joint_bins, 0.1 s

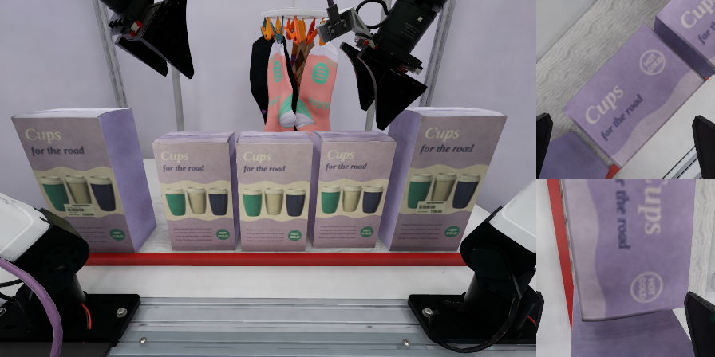R joints 35 72 91 -86 -14 -52, 176 -164 280, 16 43 -89, 99 -3 17, 85. L joints -39 58 89 -69 3 6, 175 156 349, 57 -55 -61, -72 -69 -5, 86. Camera -250 7 338, 92 1 -39, 1 -100 0

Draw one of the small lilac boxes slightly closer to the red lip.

128 128 129 128 128 129 254 136 123 129 125 123 123 255
